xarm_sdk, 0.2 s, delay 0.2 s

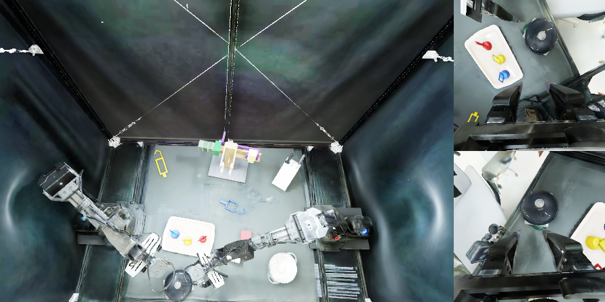R -220 102 59, -42 55 -72, 85 52 -10, 47. L -148 274 146, -11 -18 -98, -85 53 0, 50. Camera -205 21 1227, 44 -2 -90, 1 -100 3
right.set_servo_cartesian([-220.3, 102.2, 59.1, -171.9, -43.0, 115.7])
right.set_gripper_position(639)
left.set_servo_cartesian([-147.7, 274.3, 145.7, 180.0, -12.3, -122.3])
left.set_gripper_position(678)

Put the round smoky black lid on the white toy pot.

right.set_servo_cartesian([-223.1, 141.0, 71.4, -176.1, -49.1, 121.8])
right.set_gripper_position(630)
left.set_servo_cartesian([-147.6, 274.4, 145.5, 180.0, -12.2, -122.3])
left.set_gripper_position(681)
